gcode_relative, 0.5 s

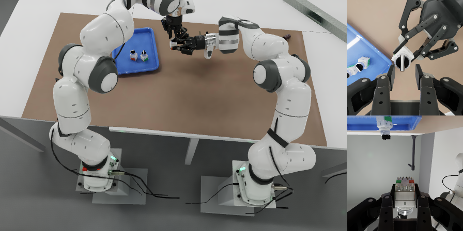R 582 67 160, -24 97 0, -97 -24 0, 32. L 572 70 224, 0 1 -100, -52 -85 0, 36. Camera -283 16 1114, 43 2 -90, 8 -100 2

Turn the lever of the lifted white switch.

T1 G91 G1 X-0.9 Y-0.3 Z-0.2 A0.0 B0.0 C0.0 S0.0
T2 G91 G1 X0.0 Y0.0 Z-0.3 A0.0 B0.0 C0.0 S35.9
